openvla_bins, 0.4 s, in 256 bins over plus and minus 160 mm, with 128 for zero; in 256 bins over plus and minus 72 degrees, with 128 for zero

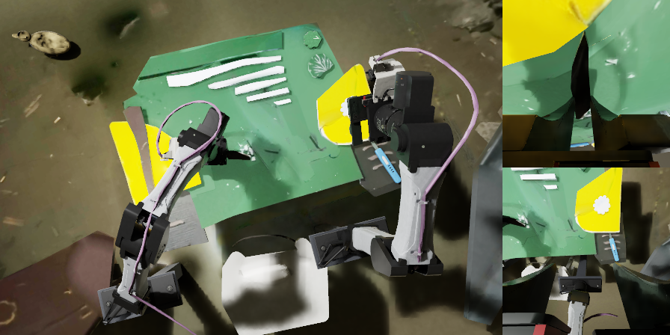R 263 -95 909, -13 -35 93, 97 -22 5, 86. L -81 -38 1206, 3 7 100, 1 -100 7, 23. Camera 1210, -1 -9 -100

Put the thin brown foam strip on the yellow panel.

128 128 128 128 128 128 254 111 125 81 130 127 151 55
